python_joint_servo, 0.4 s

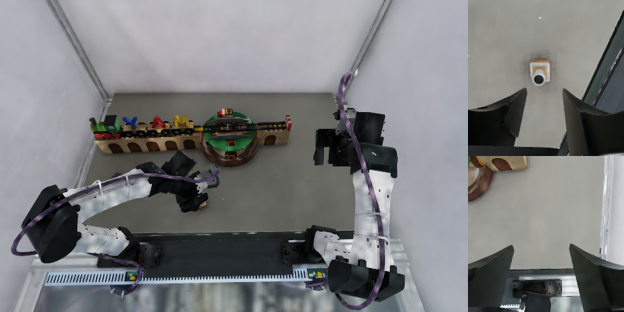R joints -13 55 72 -65 -8 -9, 228 -337 261, 68 0 -73, 0 -100 0, 84. L joints -45 74 44 -35 16 25, 168 94 69, 9 -49 -87, -96 -27 5, 51. Camera -184 -23 902, 54 -2 -84, -2 -100 2
right.servo_j([-0.234, 0.954, 1.255, -1.135, -0.138, -0.158])
right.gripper.move(0.084)
left.servo_j([-0.784, 1.292, 0.761, -0.612, 0.274, 0.435])
left.gripper.move(0.051)

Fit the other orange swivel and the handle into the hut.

left.servo_j([-0.792, 1.303, 0.735, -0.556, 0.220, 0.418])
left.gripper.move(0.052)
